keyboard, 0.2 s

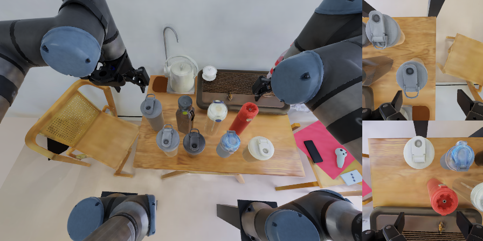R 294 463 315, 0 100 -1, -100 0 6, 84. L -195 441 348, 0 100 0, -100 0 6, 88. Camera 752, -3 89 45, 100 3 0

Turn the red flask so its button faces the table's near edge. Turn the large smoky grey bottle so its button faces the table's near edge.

-
